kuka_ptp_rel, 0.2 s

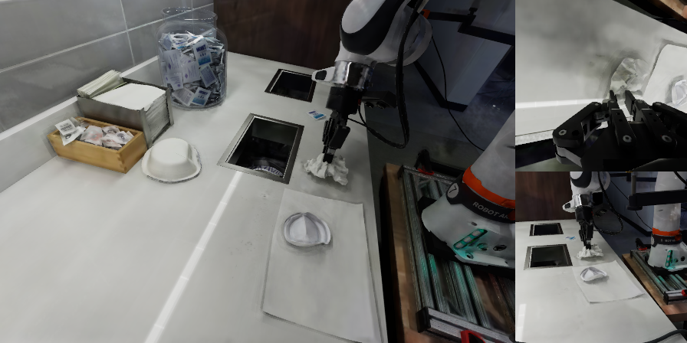R joints -22 -9 6 -160 38 136 -60, 334 -20 43, -3 43 -90, -22 88 42, 20. Camera 379 516 416, 17 -73 -66, -94 -32 10

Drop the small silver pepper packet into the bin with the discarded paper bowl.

PTP_REL {A1 -0.10, A2 1.14, A3 -0.46, A4 0.42, A5 0.42, A6 -0.29, A7 -1.34}
GRIP(0.0)
